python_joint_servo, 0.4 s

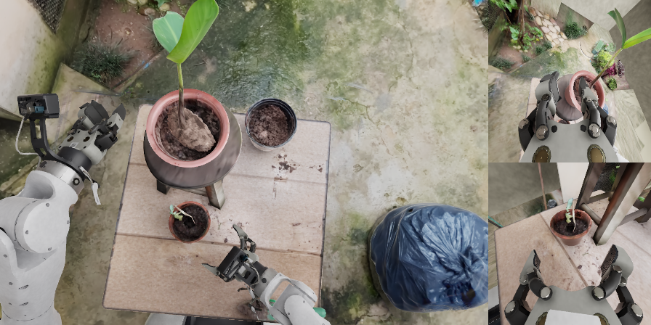R joints -92 -66 49 -99 -83 -16 3, 299 65 88, 48 83 -29, 86 -51 -2, 120. L joints 70 -63 -100 -126 38 29 -65, 507 286 423, 90 -21 -38, 0 -87 48, 34. Camera 293 39 1117, 22 -1 -98, 13 -99 4
right.servo_j([-1.600, -1.154, 0.854, -1.724, -1.446, -0.284, 0.051])
right.gripper.move(0.120)
left.servo_j([1.221, -1.091, -1.744, -2.205, 0.665, 0.507, -1.134])
left.gripper.move(0.034)

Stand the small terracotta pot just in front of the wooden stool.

right.servo_j([-1.597, -1.144, 0.858, -1.731, -1.438, -0.295, 0.054])
right.gripper.move(0.121)
left.gripper.move(0.035)
